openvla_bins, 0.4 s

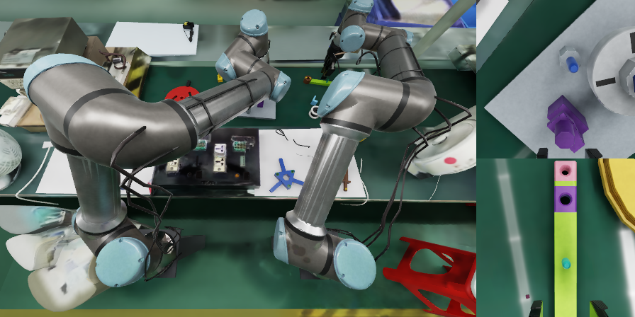R 445 -440 930, 0 38 93, -17 91 -37, 41. L 107 -316 795, 20 20 96, -65 -70 29, 33. Camera 753, 0 -38 -93

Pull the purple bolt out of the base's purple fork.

128 128 128 128 128 128 116 128 128 128 128 128 128 97
